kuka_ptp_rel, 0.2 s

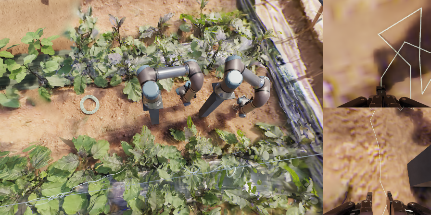R joints -169 17 81 -209 -100 -170, -190 207 254, 10 37 -92, 99 -1 11, 27. L joints 162 34 55 -178 -73 268, -57 805 96, -28 9 -96, -28 -96 -1, 1. Camera 475 -292 2102, -30 4 -95, 14 99 0

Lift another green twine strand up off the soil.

R: GRIP(26.0)
L: PTP_REL {A1 4.59, A2 -0.68, A3 -0.79, A4 1.57, A5 -7.96, A6 4.60}
L: GRIP(0.2)
